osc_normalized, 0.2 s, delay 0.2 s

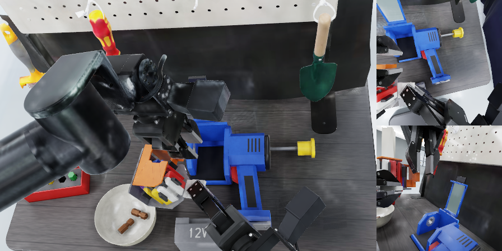R 430 -48 165, 72 67 -17, 1 -27 -96, 7. L 494 -32 209, 1 -27 -96, -99 15 -5, 22. Camera 154 -200 856, 49 23 -84, 12 -97 -19

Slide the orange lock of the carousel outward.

[0.000, 0.000, 0.000, 0.000, 0.000, 0.000, 1.00, -0.012, 0.020, 0.085, -0.003, 0.005, 0.000, 0.59]
